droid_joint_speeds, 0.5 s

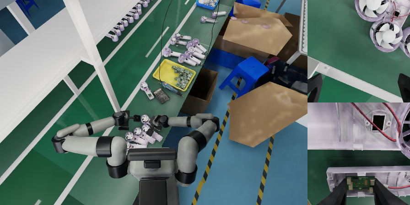R joints -53 35 -90 -109 -41 22 -65, 338 -37 32, 10 -6 -99, 57 82 0, 31. L joints -53 73 -74 -141 -7 58 -57, 312 187 153, 3 1 -100, -100 -1 -3, 89. Camera -134 -6 1245, 49 -1 -87, -2 -100 0

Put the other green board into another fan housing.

[0.00, 0.00, 0.00, 0.00, 0.00, 0.00, 0.00, 0.71, 0.00, 0.00, 0.00, 0.00, 0.00, 0.00, 0.00, 0.01]
